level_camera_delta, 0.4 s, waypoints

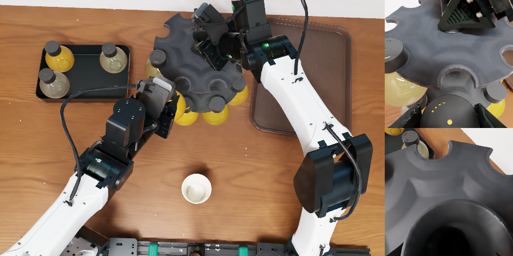R 30 674 451, -60 64 47, 60 -3 80, 39. L -44 668 311, 44 40 81, 88 2 -48, 42. Camera 905, 2 94 33, 100 -2 0

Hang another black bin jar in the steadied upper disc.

R500500500500500500494 L514497505501500498495
